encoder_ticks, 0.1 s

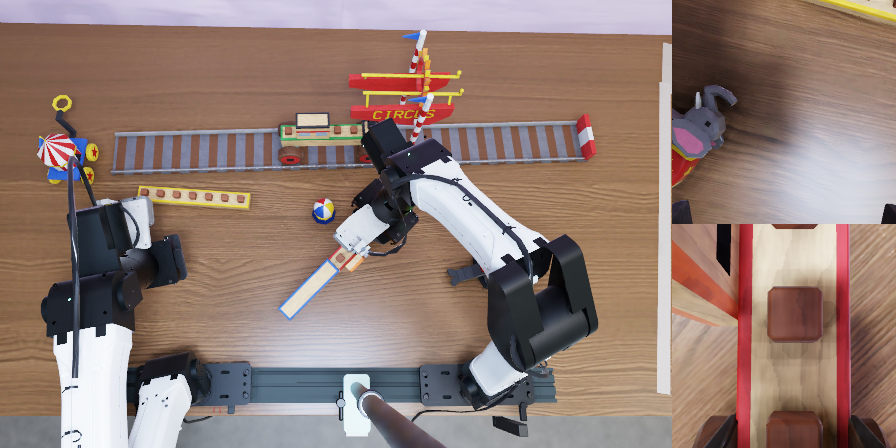R joints 26 104 73 -59 -17 -109, 268 -58 93, -14 27 -95, 70 71 10, 31. L joints 10 52 46 -59 0 0, 204 291 170, 42 7 -90, 19 -98 2, 68. Camera 40 21 912, 28 -2 -96, 0 -100 2
2345,3236,2881,1377,1850,803,31,2167,2642,2568,1378,2053,2053,68

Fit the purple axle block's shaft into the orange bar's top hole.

2349,3243,2862,1341,1870,802,0,2167,2642,2568,1378,2053,2053,69
